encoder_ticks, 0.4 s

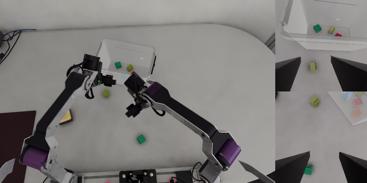R joints 43 103 89 -58 0 5, 294 -22 170, 20 19 -96, 63 -78 -2, 57. L joints -20 104 85 -40 -2 -5, 433 139 179, 52 -14 -85, -25 -97 1, 56. Camera 18 -15 923, 41 0 -91, -5 -100 -2
2535,3221,3056,1383,2051,2103,57,1816,3231,3018,1597,2021,1994,56

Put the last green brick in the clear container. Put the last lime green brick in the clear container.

2608,3204,2947,1391,2066,2204,58,1806,3217,2907,1678,1994,1960,58
